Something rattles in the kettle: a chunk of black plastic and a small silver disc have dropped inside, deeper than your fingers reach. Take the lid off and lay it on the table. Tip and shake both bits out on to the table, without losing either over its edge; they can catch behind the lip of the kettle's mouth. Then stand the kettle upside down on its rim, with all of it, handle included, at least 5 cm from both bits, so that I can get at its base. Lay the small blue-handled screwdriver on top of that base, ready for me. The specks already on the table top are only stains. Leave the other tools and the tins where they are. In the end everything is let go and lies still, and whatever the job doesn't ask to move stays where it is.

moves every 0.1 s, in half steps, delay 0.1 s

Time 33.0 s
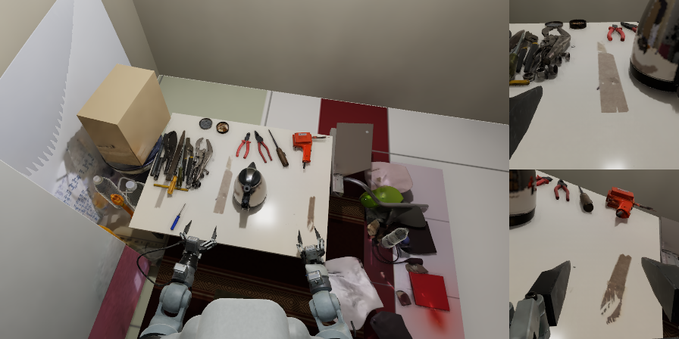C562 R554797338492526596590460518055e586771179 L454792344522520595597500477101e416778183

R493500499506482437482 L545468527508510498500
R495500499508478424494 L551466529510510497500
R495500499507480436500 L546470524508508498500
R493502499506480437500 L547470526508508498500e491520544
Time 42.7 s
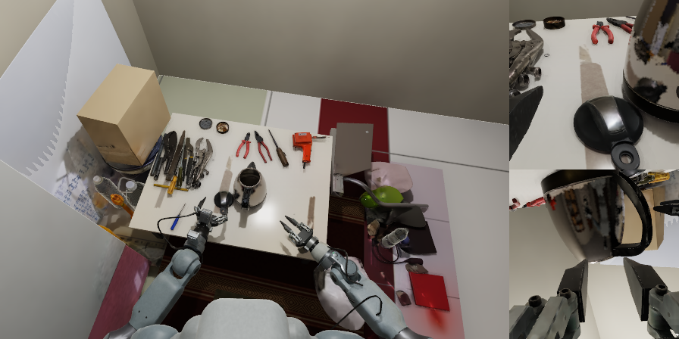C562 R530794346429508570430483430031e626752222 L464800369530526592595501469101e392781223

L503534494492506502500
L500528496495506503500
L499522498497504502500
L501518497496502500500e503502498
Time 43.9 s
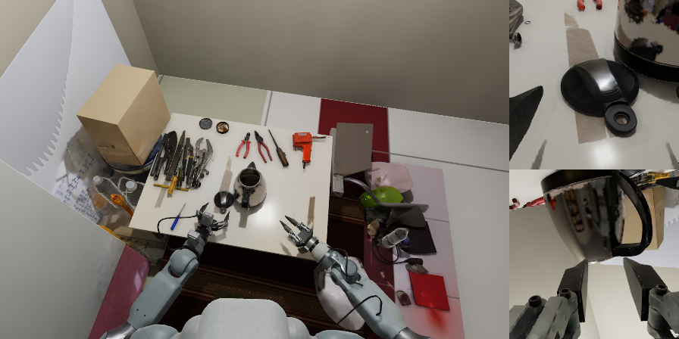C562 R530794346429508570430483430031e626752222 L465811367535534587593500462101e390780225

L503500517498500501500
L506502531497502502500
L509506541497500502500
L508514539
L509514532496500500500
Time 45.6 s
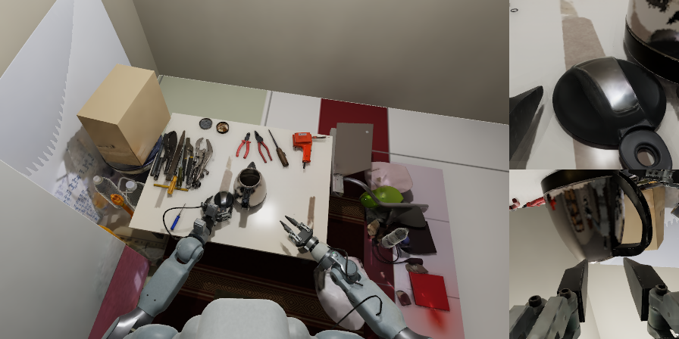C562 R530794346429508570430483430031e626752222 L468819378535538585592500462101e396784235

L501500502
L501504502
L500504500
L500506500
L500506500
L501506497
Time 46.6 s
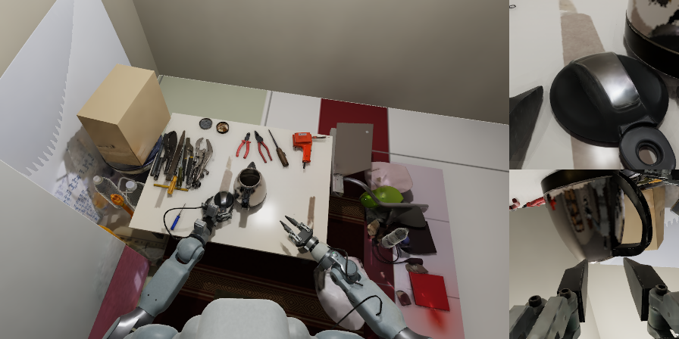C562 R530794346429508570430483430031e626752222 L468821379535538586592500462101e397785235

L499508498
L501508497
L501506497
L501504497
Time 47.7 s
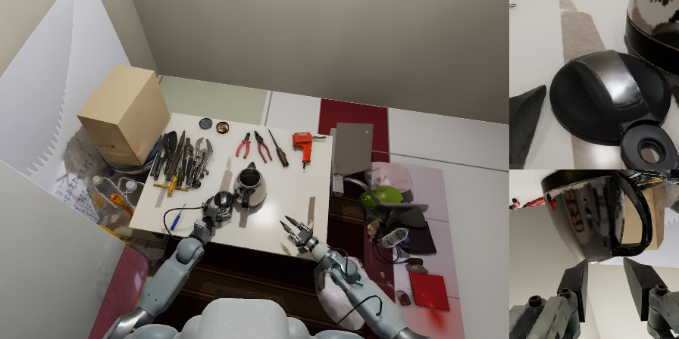C562 R530794346429508570430483430031e626752222 L468822379535537586592500462095e397785235

L501504497500500500488
L501504497498500501489
L499504498498500501494
L499504498500500500494
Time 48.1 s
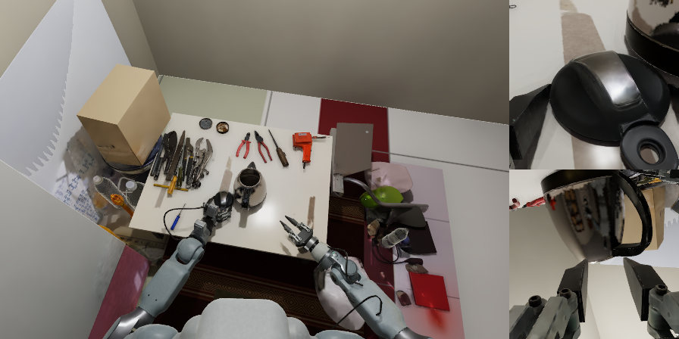C562 R530794346429508570430483430031e626752222 L468821379535537586593500462089e397785235

L499504498500500500494
L500504500498500501504
hold
hold
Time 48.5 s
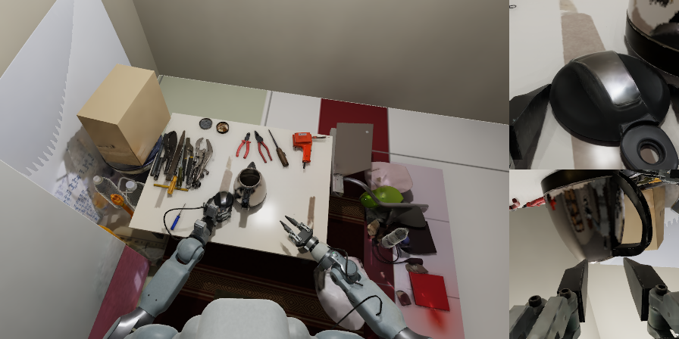C562 R530794346429508570430483430031e626752222 L468821379535537586593500462089e397785235

hold
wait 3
R493498504502492499500 L498494497
R484498509504484500500 L495484496502498499500
R474496519509476500500 L484472493504494500500
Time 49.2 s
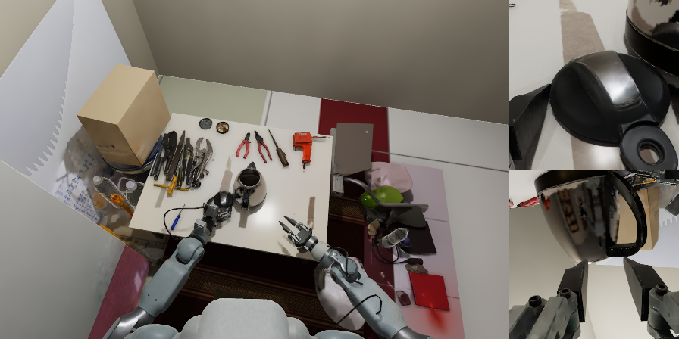C562 R528794346425507566434484427031e626753224 L468821378535538586593500462089e397785234

R467498523509470500500 L474460492504492500500
R468496529511470499500 L460462486504486500500
R469496531511470499500 L446472482504480500500
R467498528511468499500 L447484475502478499500
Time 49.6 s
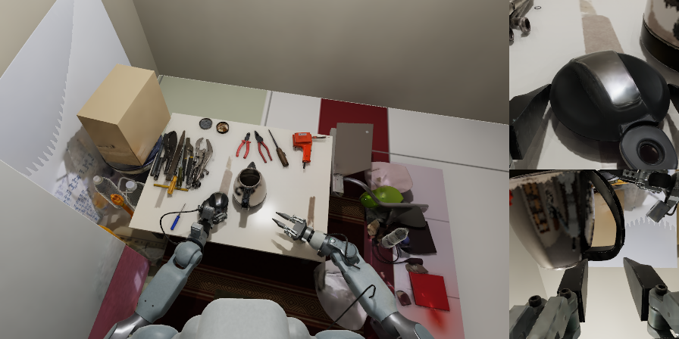C562 R520792349412503548452489413031e621761233 L461818375527538588595501470089e395784229

R469500527511470499500 L449484479502478499500
R485502522506482499500 L471484489502486499500
R483502519504488500500 L486492496503494498500
R476506511504486500500 L488494500
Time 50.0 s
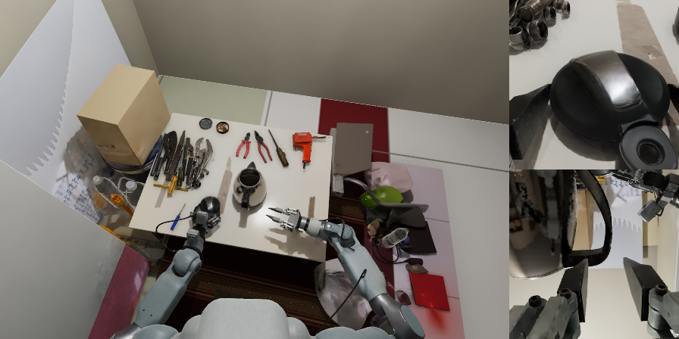C562 R514792352405501531469495405031e614767246 L453819371516539591598501482089e396784223

R472502511504486500500 L486498499502498499500
R482504513503488498500 L487496501
R485502511502490499500 L489494504504496500500
R492502507 L493492504e506504494
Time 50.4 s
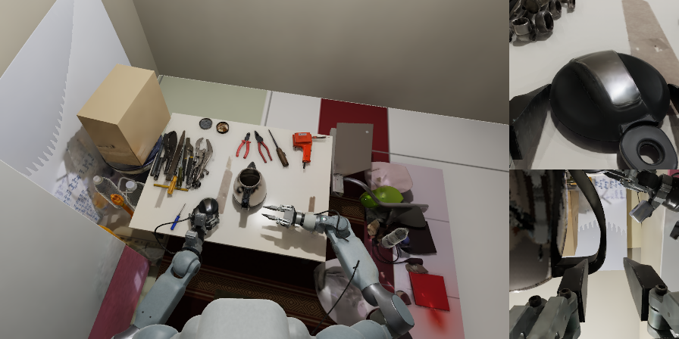C562 R509792354402500522478498403031e610770253 L451820370516539591598501483089e396783221

R493504504502496499500 L498494504
R490506503502492499500 L496494505
R487502505503492501500 L494494506
R488502507503494501500 L494498506
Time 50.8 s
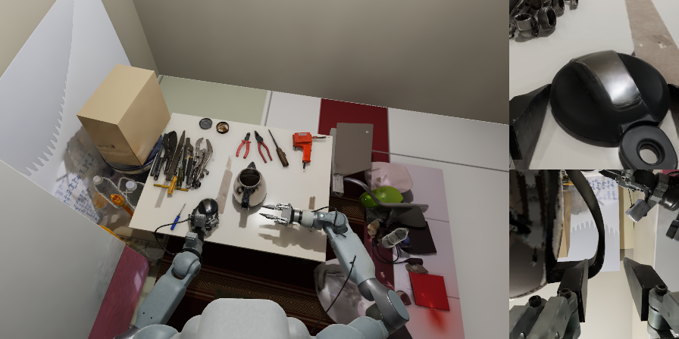C562 R507793354401500517483499401031e608771257 L450821369515539591599501484089e397784220

R493504504 L495498503
R499504503 L495498503
R503504501 L495498503
L495498503
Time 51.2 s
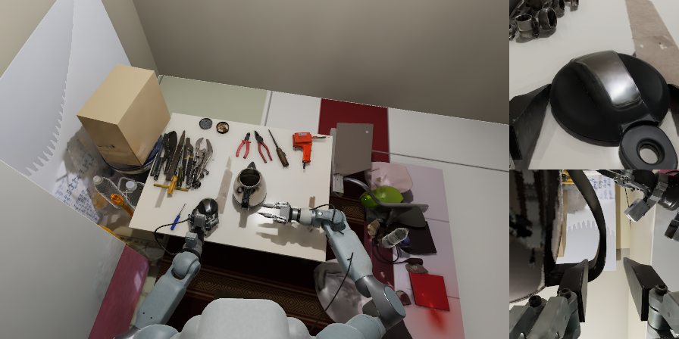C562 R505793355401499515485501401031e605771260 L450821370515538591599501484089e397784220

L495498503
L495498503
L497498502
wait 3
R488504502 L498498501500500500514
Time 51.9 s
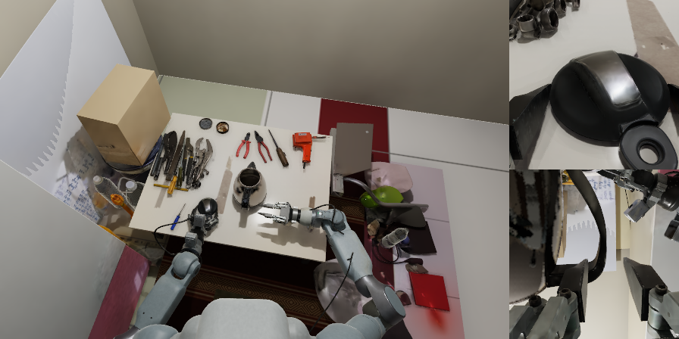C562 R505793355401500515485500401031e605771260 L450821370515537592599501484089e397784220

R477506504500498500500 L500498500500500500513
R458508508 L501484493508502498510
R449508511 L501470486516504496500
R443504509 L497456474525510495500
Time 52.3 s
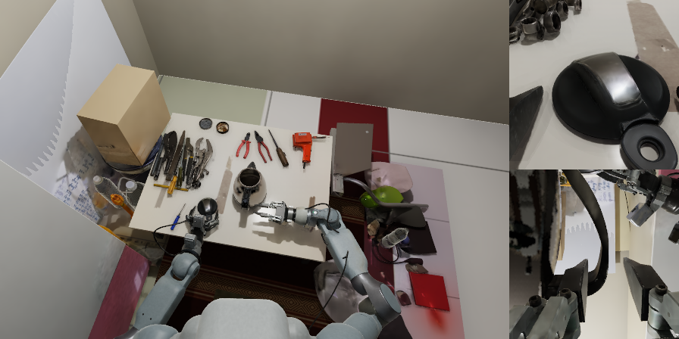C562 R499795356401500514486501401031e602773262 L449820369515534593599501484101e396783218

R442502508 L496444468533514493500
R456500507 L488454467529520490500
R465498504 L488466470525526491500
R484498504500500500469 L479466475526526492460
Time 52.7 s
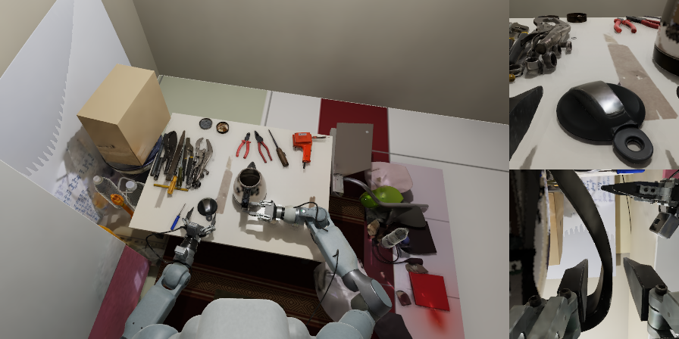C562 R489795358401500514486501401031e597775265 L449810363529512595596498471101e390777212

R494500501500500500469 L483470478523524492460
R501502502500500500480 L486484487513516495460
R501500502500500500492 L490484490511512496469
R501500502499500498492 L493478488513514495481
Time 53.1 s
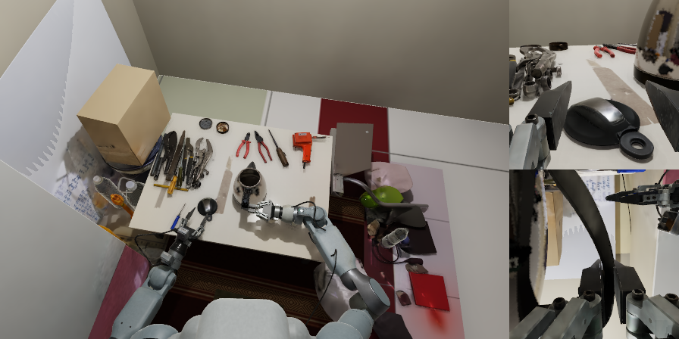C562 R487795358401499513487501401009e597776266 L446805359542499591591498458060e384772212

R501500502499500498492 L492482491512512498491
L493482495511510499500e509508500
L495484496510508497500e516514496
L492482498509506495500
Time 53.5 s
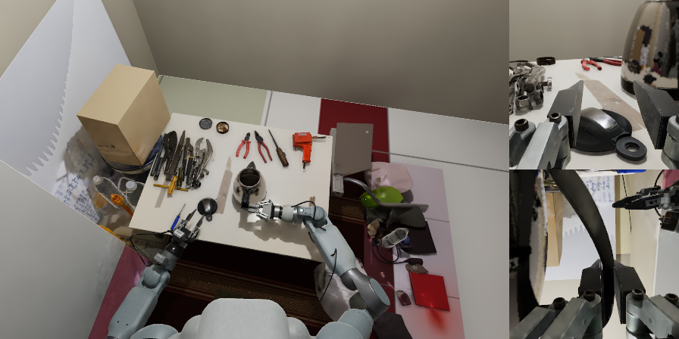C562 R487795358401500513487500401009e596775266 L445802356551490585586500449041e384772212

L494484494507508496500
L495480496510510497500
L497486499508506498500e525520495
L498494501e526522490
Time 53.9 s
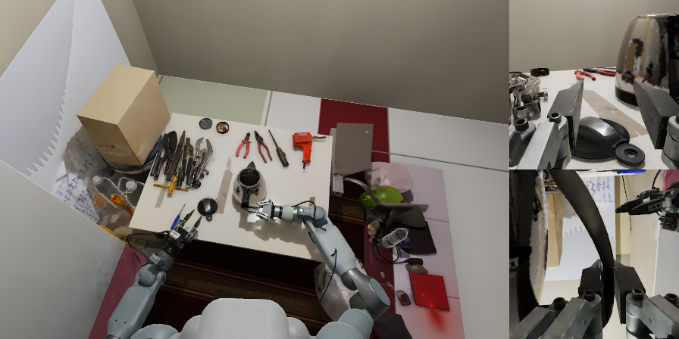C562 R487795358401500513487500401009e597775266 L444799355555484582583500444041e384772213

L498494501
L500494500
L503494501
L503494501
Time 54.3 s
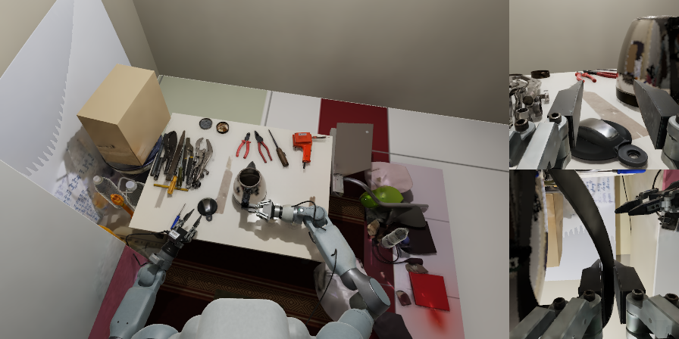C562 R487795358401500513487500401009e597775266 L444799355555483582583500444041e387775212

L503494501
L503496501
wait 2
R502478499497502502492 L499498498498500504500
R502456496492502502492 L495500496494500506500
R501432497482508505492 L489500493491498508500
R494414501475516509492 L485502490488498507500e493482472
R490418499472516511492 L490498490490498506500e497488474
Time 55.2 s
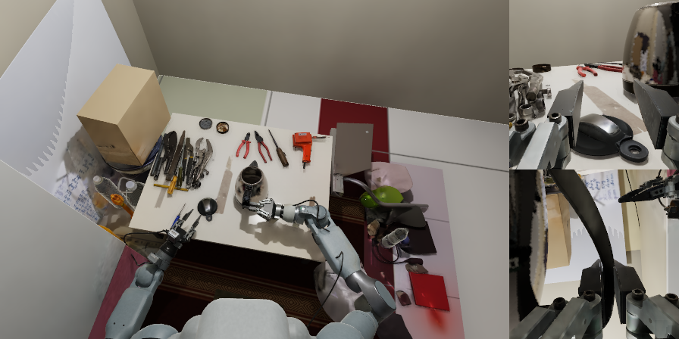C562 R488788359402502519481488403009e600774263 L443799354555490583583501444041e385772210

R487428498470516512492 L489498493493498504500
R490438506470518512492 L496500493
R492440507473516513492 L496500498
R492444509474518515492
